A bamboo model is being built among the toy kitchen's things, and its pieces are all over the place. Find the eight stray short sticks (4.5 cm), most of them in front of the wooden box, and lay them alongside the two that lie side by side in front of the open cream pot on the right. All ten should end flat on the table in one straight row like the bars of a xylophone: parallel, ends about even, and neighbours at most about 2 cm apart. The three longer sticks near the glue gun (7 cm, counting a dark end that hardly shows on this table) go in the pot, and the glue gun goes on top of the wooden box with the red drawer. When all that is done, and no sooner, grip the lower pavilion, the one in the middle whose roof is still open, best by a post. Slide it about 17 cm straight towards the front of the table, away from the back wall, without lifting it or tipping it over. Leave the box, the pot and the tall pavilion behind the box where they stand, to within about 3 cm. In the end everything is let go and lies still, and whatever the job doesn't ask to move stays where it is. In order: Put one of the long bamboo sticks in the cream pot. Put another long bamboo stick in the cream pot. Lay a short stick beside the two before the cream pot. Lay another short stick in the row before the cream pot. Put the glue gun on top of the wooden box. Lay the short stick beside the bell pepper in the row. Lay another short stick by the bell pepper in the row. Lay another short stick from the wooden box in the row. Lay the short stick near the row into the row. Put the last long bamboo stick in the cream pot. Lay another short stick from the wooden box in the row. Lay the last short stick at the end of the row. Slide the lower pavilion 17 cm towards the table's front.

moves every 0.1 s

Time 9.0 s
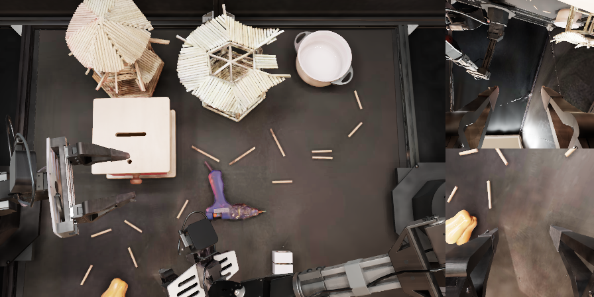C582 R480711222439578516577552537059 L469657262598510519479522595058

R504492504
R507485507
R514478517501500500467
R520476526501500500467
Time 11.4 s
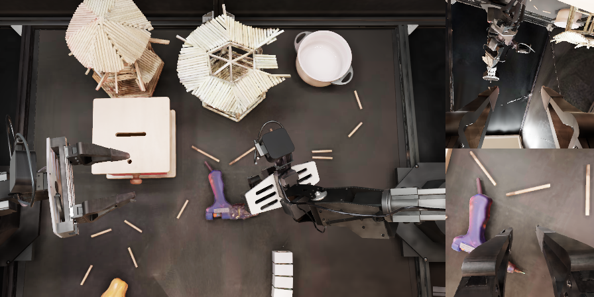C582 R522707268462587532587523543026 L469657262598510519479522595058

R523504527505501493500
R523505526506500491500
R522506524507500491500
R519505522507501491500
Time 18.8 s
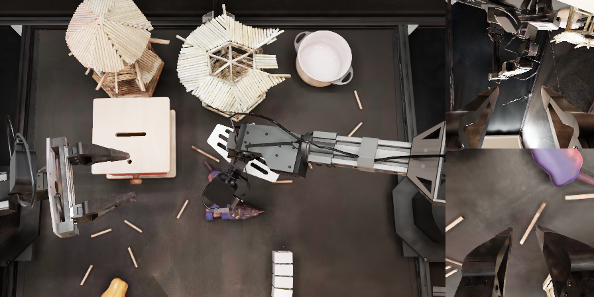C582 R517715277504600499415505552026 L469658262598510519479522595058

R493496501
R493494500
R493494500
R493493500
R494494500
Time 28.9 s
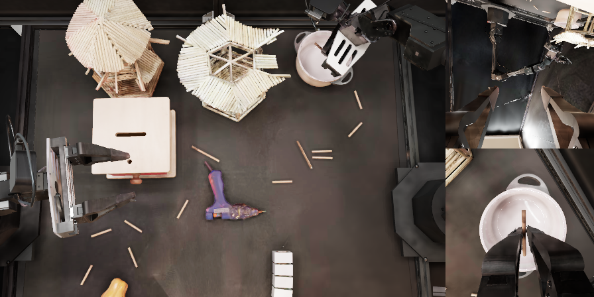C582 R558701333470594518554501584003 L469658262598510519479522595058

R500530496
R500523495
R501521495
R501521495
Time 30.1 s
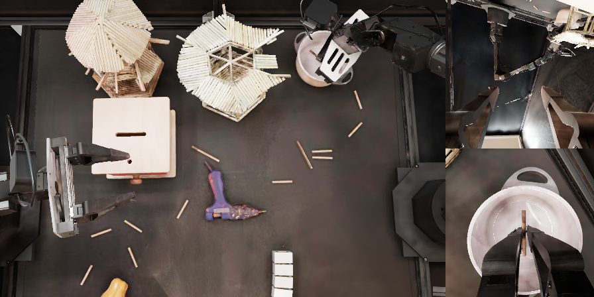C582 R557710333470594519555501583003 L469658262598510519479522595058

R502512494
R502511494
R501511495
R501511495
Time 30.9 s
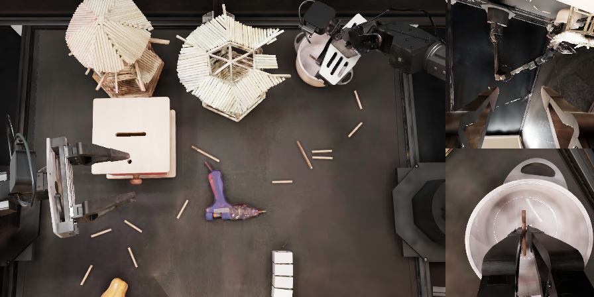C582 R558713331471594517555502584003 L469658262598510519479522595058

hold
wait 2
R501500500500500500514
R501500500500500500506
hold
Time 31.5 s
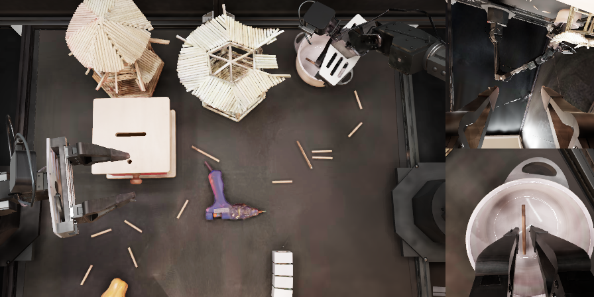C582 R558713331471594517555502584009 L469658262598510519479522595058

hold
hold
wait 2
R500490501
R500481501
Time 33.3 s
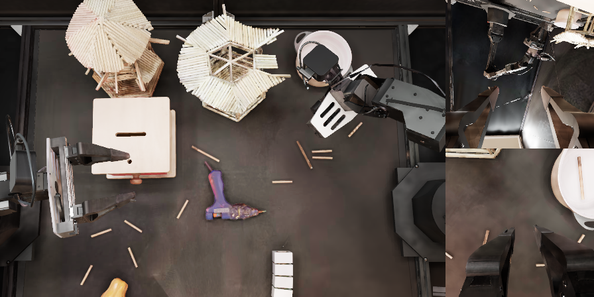C582 R553700300476595521571502571021 L469658262598510519479522595058

R493510470501507500500
R493510473501508500500
R494511474502511500500
R494512475501512499500
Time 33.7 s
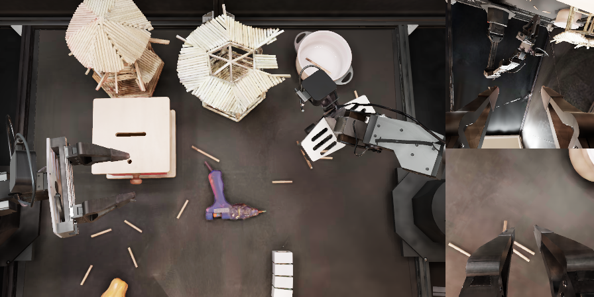C582 R551703290479594525580502560021 L469658262598510519479522595058

R494513478501511499500
R497513484501511498500
R498513486501509498500
R499509491501505498500
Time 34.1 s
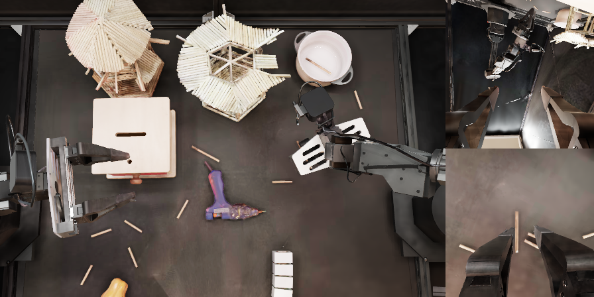C582 R550707284483594528587501549021 L469658262598510519479522595058

R500509494501503499500
R500510495501503499500
R499510494
R499507495
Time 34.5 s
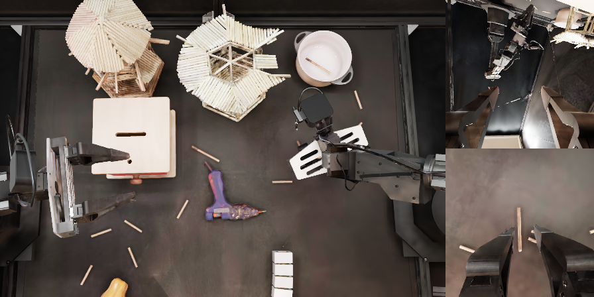C582 R550709282484594530589501545021 L469658262598510519479522595058

R499507497
R499508498500501499500
R500510497
R499510497
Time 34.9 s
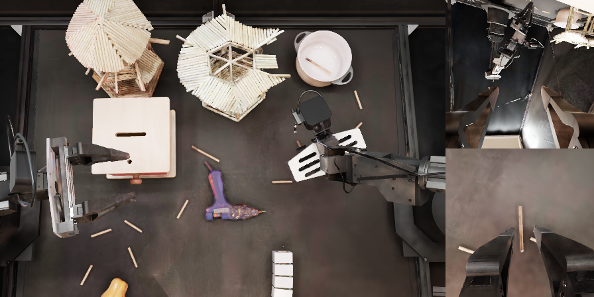C582 R550711282484594530590501544021 L469658262598510519479522595058

R500507498
R500504499
R500503499
R500503499
R500503499
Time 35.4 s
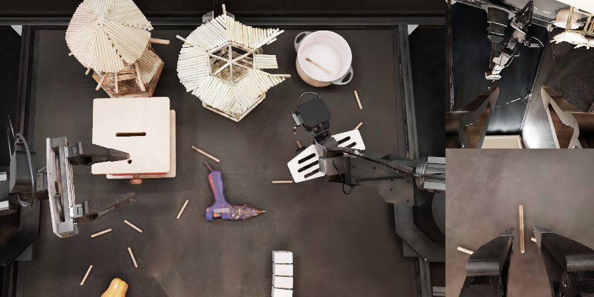C582 R550712281485594530590501544021 L469658262598510519479522595058

R500502500
hold
hold
hold
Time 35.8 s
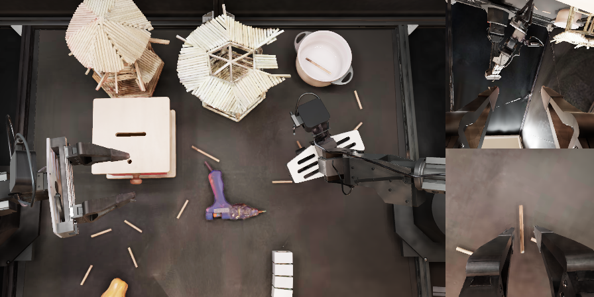C582 R550713281485594530589500545021 L469658262598510519479522595058

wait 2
R499502501
R499505503
R499505503
R498505503
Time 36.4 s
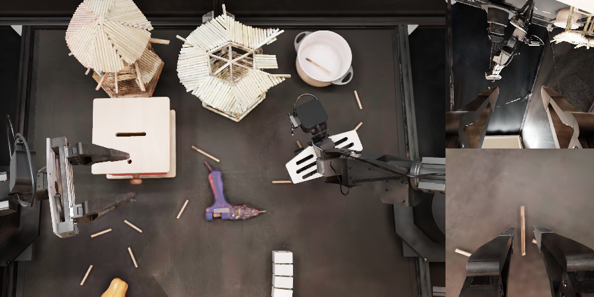C582 R549714281485594530589500545021 L469658262598510519479522595058

R499506505
R499504504
R499505505
R499506506
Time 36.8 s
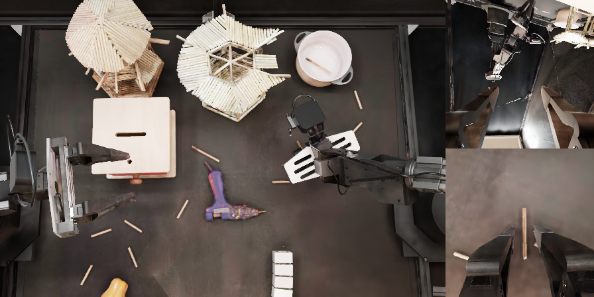C582 R549716282485594530589500546021 L469658262598510519479522595058

R500505506
R500503505
R500503504
R501503503
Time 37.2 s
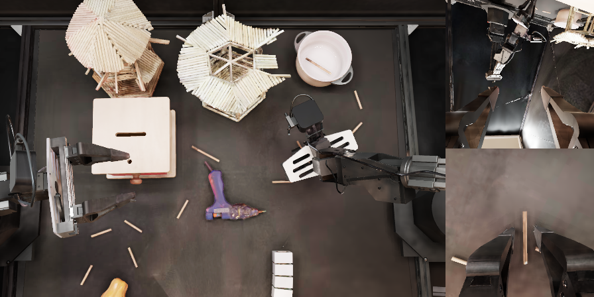C582 R548718282485594530589500546021 L469658262598510519479522595058

R501504503
R502503503
R502502502
R500500500500500500500
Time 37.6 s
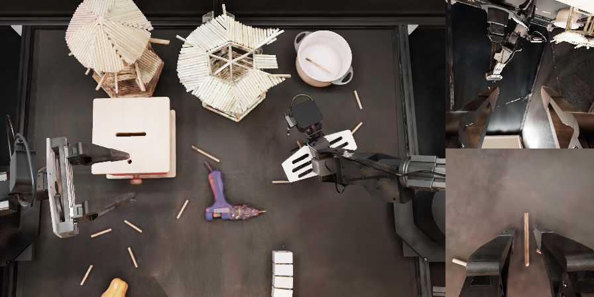C582 R548718282484594530589500546021 L469658262598510519479522595058

R500500500
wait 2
R500501500
hold
R500502501500500500478
R500502500500500500478
R502502500500500500490
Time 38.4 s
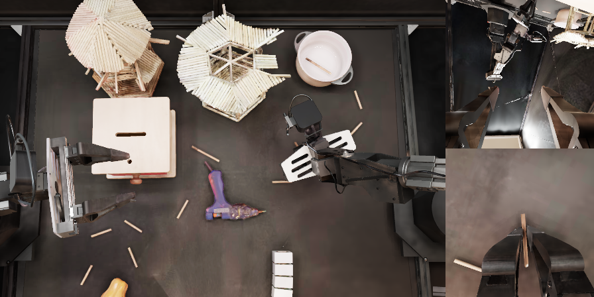C582 R547718282483594530589501546003 L469658262598510519479522595058

R502501500
R502501500
hold
R502496500
R502490500
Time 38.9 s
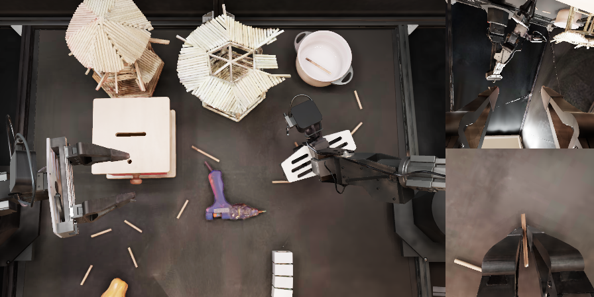C582 R548718282484594530589501546003 L469658262598510519479522595058

R502478500
R499468501
R496474501
R495484501
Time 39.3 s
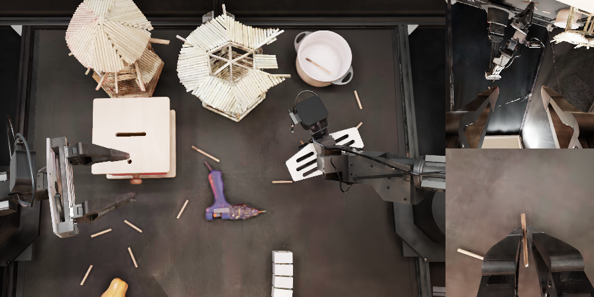C582 R549711282486594530589499545003 L469658262598510519479522595058

R495492501
R495493501
R495494501
R495494501
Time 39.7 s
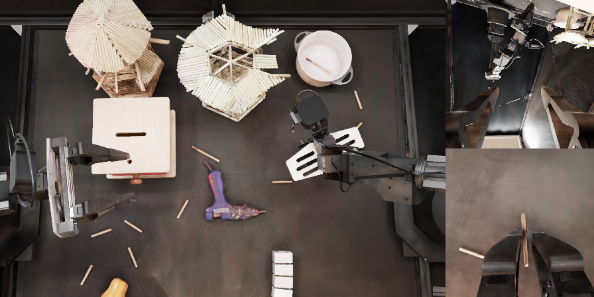C582 R549711282485594530589500545003 L469658262598510519479522595058

R496495501
R497497501
R499498500
hold
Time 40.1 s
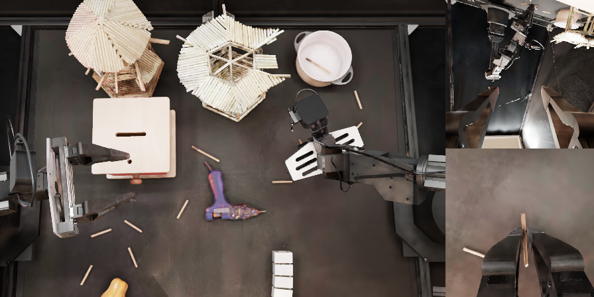C582 R548710282484594530589501546003 L469658262598510519479522595058

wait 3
R501492510
R504485520500498499497
R507482532500497500497
R510484539499496500497
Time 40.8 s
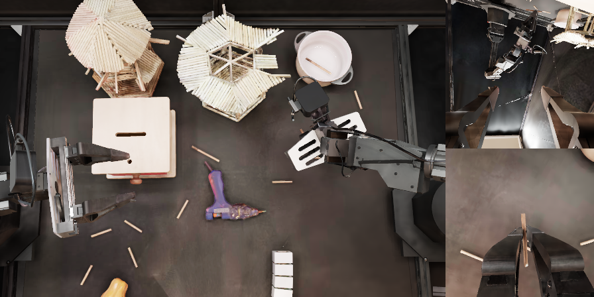C582 R548705289483594529586500552003 L469658262598510519479522595058

R511485541499496501497
R510486542499494501497
R510487541500493501497
R510487542500492501497
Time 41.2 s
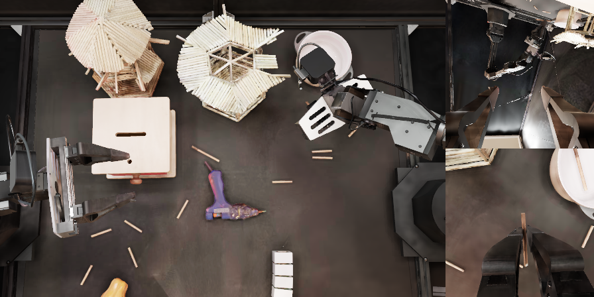C582 R551700303480594526579500562003 L469658262598510519479522595058

R507491529499495501497
R507493530499495501497
R507494533499492501497
R510493541499491500497
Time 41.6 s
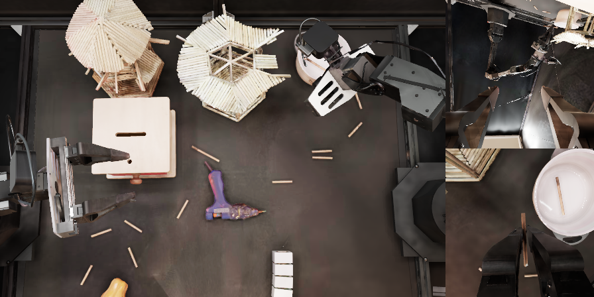C582 R553697314476594523570500571003 L469658262598510519479522595058

R508495531499496500497
R508497530499495501497
R507499533499491501497
R510498539499492501497
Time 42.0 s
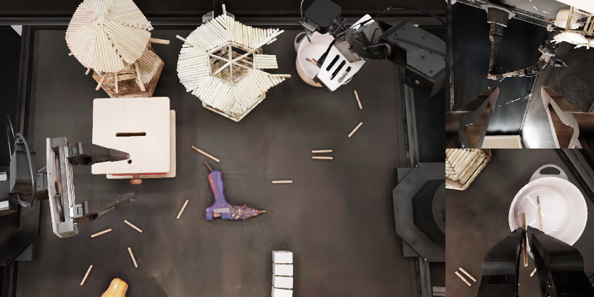C582 R555695325473594520561501579003 L469658262598510519479522595058

R509510533498494501497
R506522524498494501498
R503528513499496501498
R502527507
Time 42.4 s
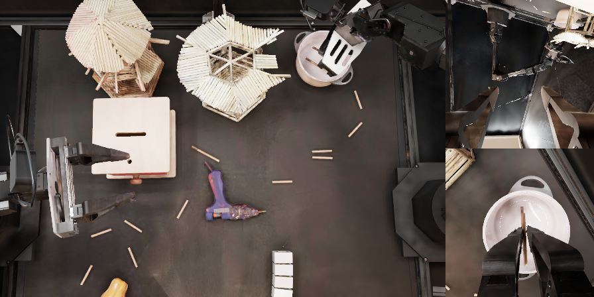C582 R556701332471594517554501584003 L469658262598510519479522595058

R501518503
R503518500
R504519499
R504516498
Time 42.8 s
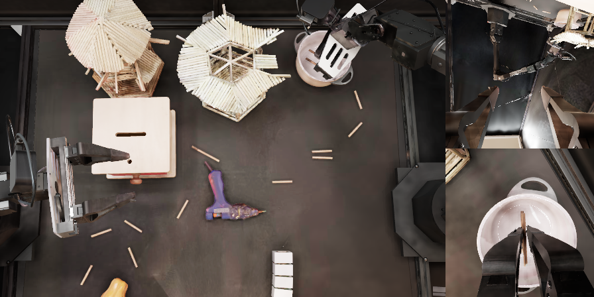C582 R556706333471594517554501584003 L469658262598510519479522595058

R504514499
R505514499
R505515499
R505512499
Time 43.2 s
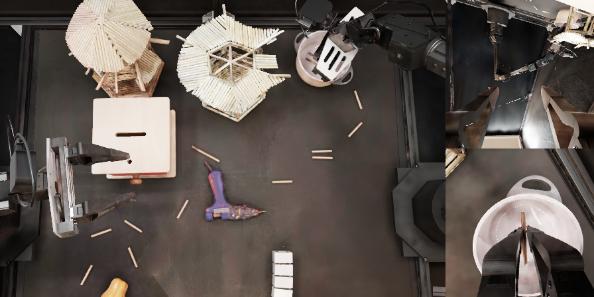C582 R556710333471594517554501584003 L469658262598510519479522595058

R505511499
R504511499
R505512498
R505513498
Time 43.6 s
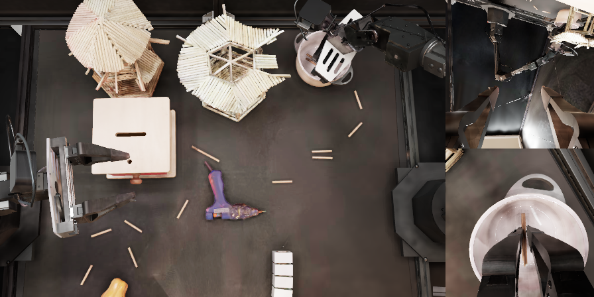C582 R556712333471594517554501584003 L469658262598510519479522595058

R505510498
R505507499
R505505499
R504504499
R505504499
R505504499
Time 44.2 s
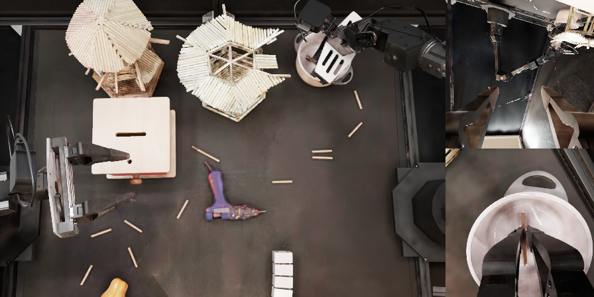C582 R556713333471594517554502584003 L469658262598510519479522595058

R504504499
R502503500
R501501499
hold
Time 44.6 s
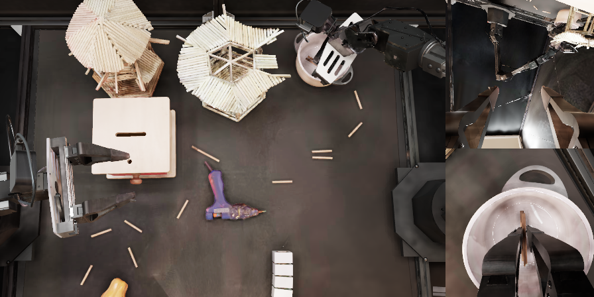C582 R557714332471594517555502583003 L469658262598510519479522595058

hold
hold
hold
R500499501500500500514
R500499501500500500506
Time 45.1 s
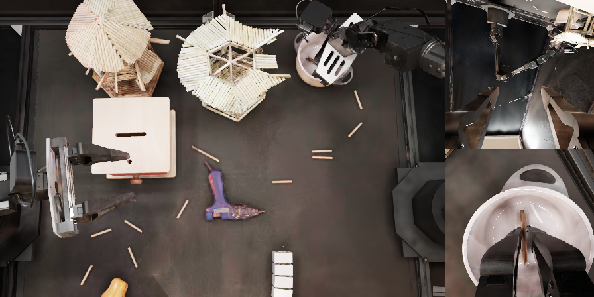C582 R557714332471594516555502583008 L469658262598510519479522595058

hold
hold
hold
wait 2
R499490501
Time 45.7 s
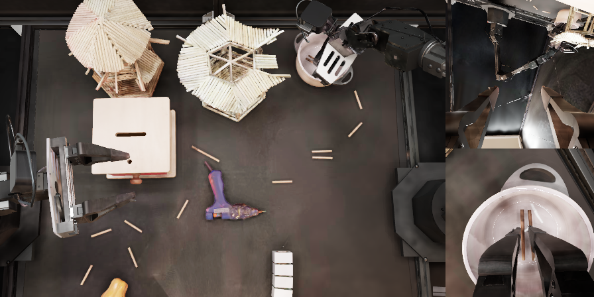C582 R557714332471595516555503584007 L469658262598510519479522595058

R499481501
R498463502
R498451502
R507451494501502501500
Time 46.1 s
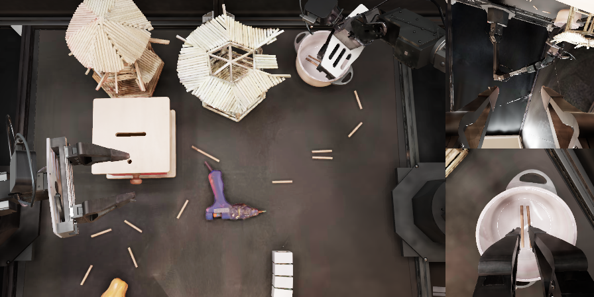C582 R558704332472595515555503583007 L469658262598510519479522595058

R515454485501504501500
R522474478501507500519
R528494472500509500519
R529506470500510500511
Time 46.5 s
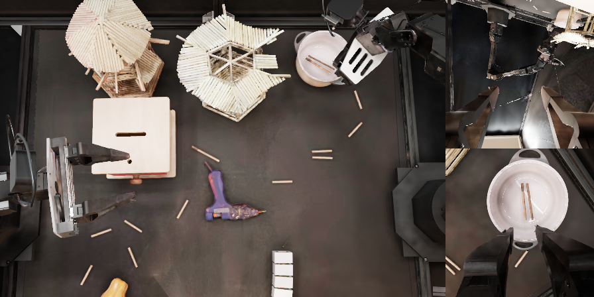C582 R565695324473594519562503579024 L469658262598510519479522595058

R529511472500514500500
R528513473501517500500
R520511480500512499500
R517514483500513499500
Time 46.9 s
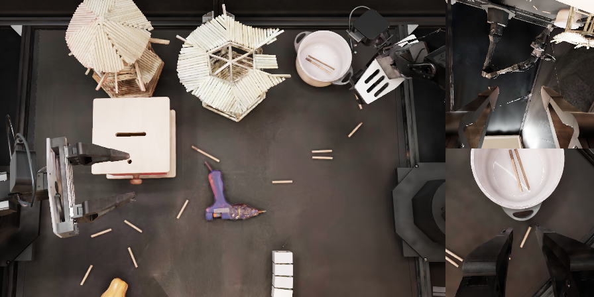C582 R574698317477594524576502565025 L469658262598510519479522595058

R516518483500516499500
R513520483500518500500
R510519485500518499500
R507518489500517499500
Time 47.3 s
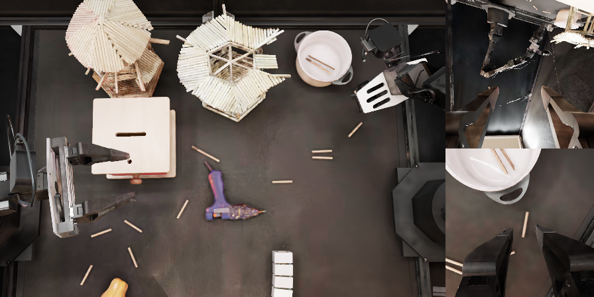C582 R580704312483594529590502544025 L469658262598510519479522595058

R505517492500516499500
R502513495500509499500
R502513495500505498500
R502514495499504498500
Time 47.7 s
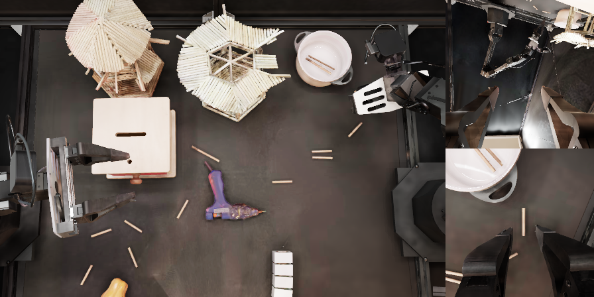C582 R581707311488594532595502531025 L469658262598510519479522595058

R501514495499503499500
R500511496
R500510496
R500512496499500498500
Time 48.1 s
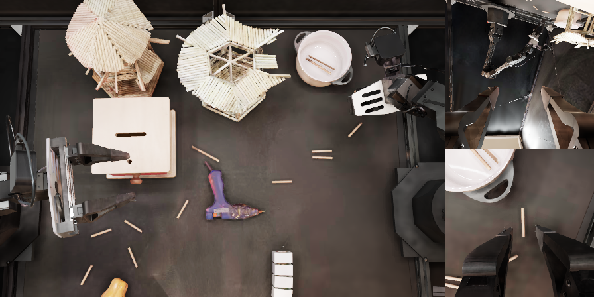C582 R581709310489594532596502528025 L469658262598510519479522595058

R500513495
R500513495
R500509496
R500506496
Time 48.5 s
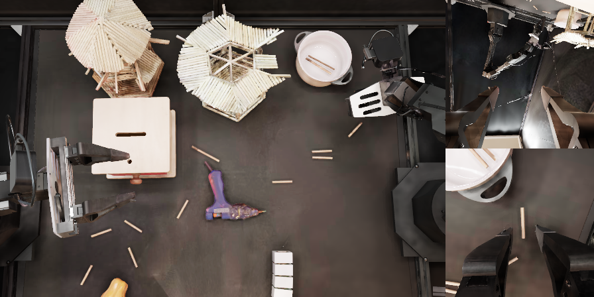C582 R581711310490594532596501528025 L469658262598510519479522595058

R500505496
R500505496
R500505496
R500505496
R499504497
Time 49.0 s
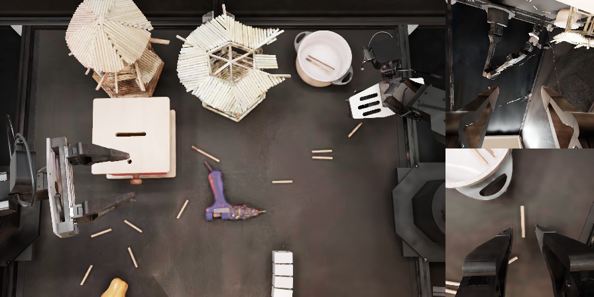C582 R581712310490594532596501528025 L469658262598510519479522595058

R499502499
hold
hold
hold
R500503501
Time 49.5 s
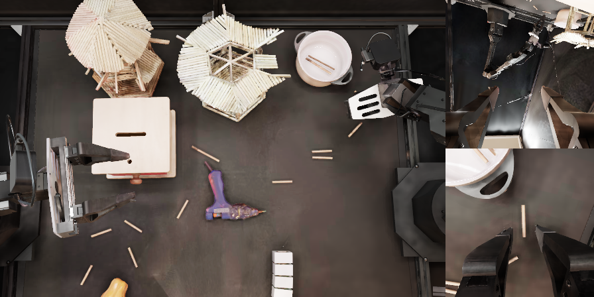C582 R581713309490594531596500528025 L469658262598510519479522595058

R500506501
R500505502
R501505502
R501506503
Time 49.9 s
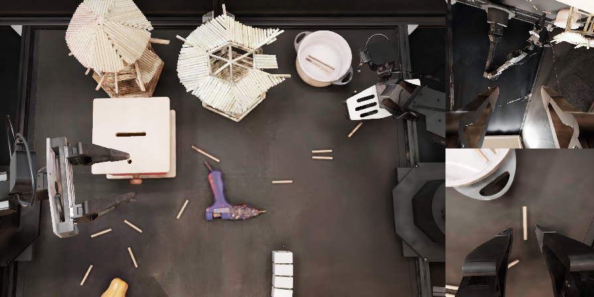C582 R581715310490594531596500529025 L469658262598510519479522595058

R502505503
R502505503
R502506503
R502504503
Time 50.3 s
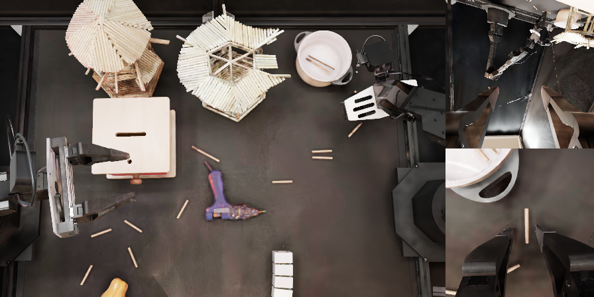C582 R580717310490594531595501530025 L469658262598510519479522595058

R503503503
R504504502
R504504502
R503504502
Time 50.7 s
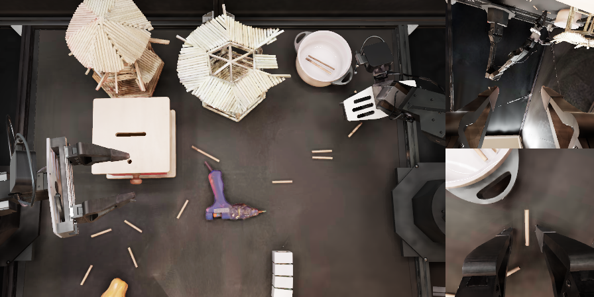C582 R580718310490594531595501530025 L469658262598510519479522595058

R503502502
R500500500500500500500
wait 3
R501501500
R501502500
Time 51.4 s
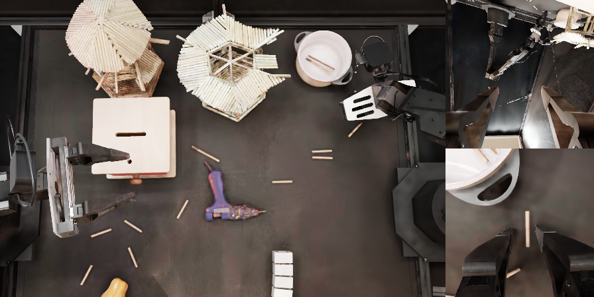C582 R580718310489594532595501530025 L469658262598510519479522595058

R501502500500501500474
R501502500500500500475
R501501500500500500487
R502502499
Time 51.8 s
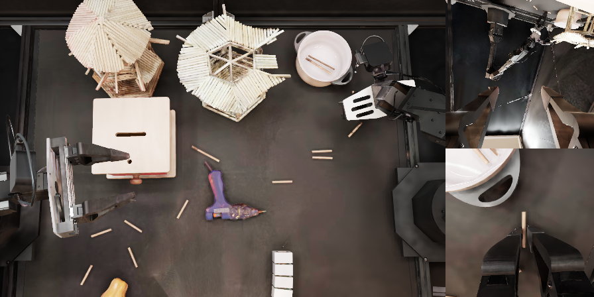C582 R580718311489594532596501529003 L469658262598510519479522595058

R502502499
R502501500
R501495500
R501490499
R501478500
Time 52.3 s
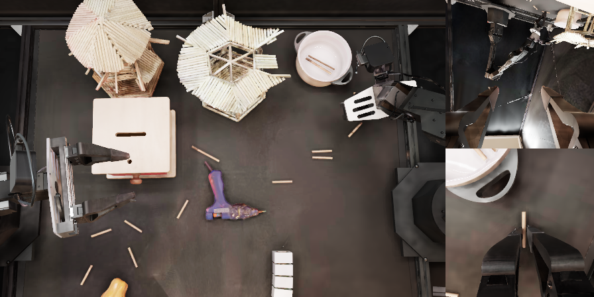C582 R581717309490595531596500529003 L469658262598510519479522595058

R499468502
R497474505
R496484505
R496492505
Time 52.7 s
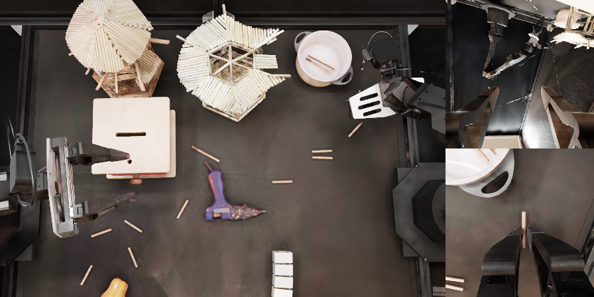C582 R581711309491595530596500529003 L469658262598510519479522595058

R496493506
R496494505
R496493506
R497495504
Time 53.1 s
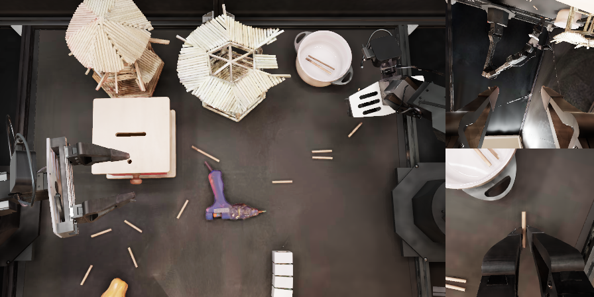C582 R581710310490594531596501529003 L469658262598510519479522595058

R498497503
hold
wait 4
R497495496500497500497
R493490492500494500497
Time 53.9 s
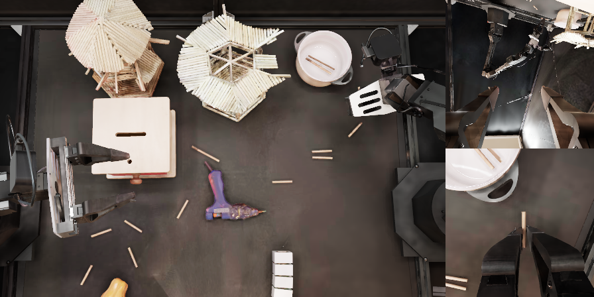C582 R580709310489594532595501531003 L469658262598510519479522595058

R486489484500488500497
R481492479500482500497
R477495474499479500497
R476499469499479500497
